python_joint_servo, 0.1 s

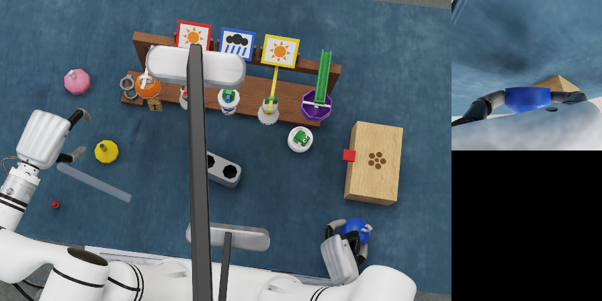R joints -23 -101 0 -67 -129 83 -92, 175 -278 54, 61 -40 -69, 66 73 16, 61, tips -3 83 137, -14 135 153, -14 79 81, -30 80 71, -46 83 61. L joints -19 -58 19 -102 93 99 7, 298 328 240, 33 -59 -74, 87 -12 49, 54, tips 2 82 134, 19 131 150, 18 80 81, 34 81 71, 54 79 71. Camera -4 -1 1354, 26 3 -97, 11 -99 0
right.servo_j([-0.402, -1.771, -0.008, -1.176, -2.247, 1.444, -1.600])
right.gripper.move(0.061)
right.move_thumb(-0.003, 0.083, 0.137)
right.move_index(-0.014, 0.135, 0.153)
right.move_middle(-0.014, 0.079, 0.081)
right.move_ring(-0.030, 0.080, 0.071)
right.move_little(-0.046, 0.083, 0.061)
left.servo_j([-0.324, -1.008, 0.333, -1.782, 1.622, 1.729, 0.127])
left.gripper.move(0.054)
left.move_thumb(0.002, 0.082, 0.134)
left.move_index(0.019, 0.131, 0.150)
left.move_middle(0.018, 0.080, 0.081)
left.move_ring(0.034, 0.081, 0.071)
left.move_little(0.054, 0.079, 0.071)

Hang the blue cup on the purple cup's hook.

right.servo_j([-0.348, -1.746, -0.011, -1.251, -2.206, 1.407, -1.478])
right.gripper.move(0.016)
right.move_thumb(-0.004, 0.083, 0.137)
left.gripper.move(0.060)
left.move_thumb(0.002, 0.082, 0.133)
